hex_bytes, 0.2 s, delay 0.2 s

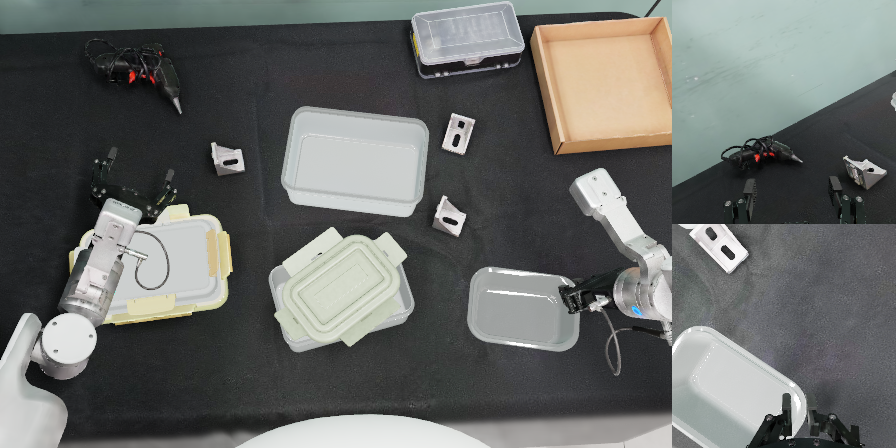R 309 998 317, -23 92 33, 90 7 44, 14. L -258 952 466, 22 12 97, 91 34 -24, 70. Camera 1055, 0 93 38, 100 0 0

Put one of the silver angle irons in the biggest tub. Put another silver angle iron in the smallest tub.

8118047F680080B8029E3800800800800800800000
